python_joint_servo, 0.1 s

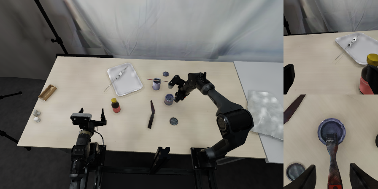R joints 18 97 -68 9 57 -41, 328 -174 145, 15 16 -98, 81 -59 3, 43. L joints 2 1 -1 1 14 5, 186 308 187, 98 7 -18, 5 -99 -11, 100. Camera -148 30 931, 52 2 -86, 4 -100 0
right.servo_j([0.310, 1.688, -1.189, 0.151, 0.991, -0.712])
right.gripper.move(0.043)
left.servo_j([0.035, 0.023, -0.013, 0.015, 0.251, 0.088])
left.gripper.move(0.100)

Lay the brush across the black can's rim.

right.servo_j([0.311, 1.709, -1.213, 0.140, 1.018, -0.730])
right.gripper.move(0.042)
